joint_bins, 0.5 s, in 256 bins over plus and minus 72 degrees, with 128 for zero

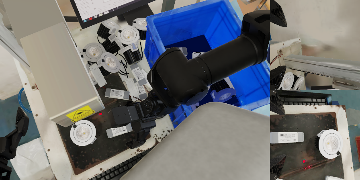R joints 110 -140 -87 -128 -75 56 -13, 273 36 50, 7 50 -86, 99 -15 0, 92. L joints 15 7 27 -128 6 37 -37, 481 339 151, 93 -25 -28, -25 -97 2, 92. Camera 157 41 817, 28 -14 -95, -44 -90 0

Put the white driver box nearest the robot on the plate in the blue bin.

128 127 129 129 131 127 131 145 128 128 128 128 128 128 128 255
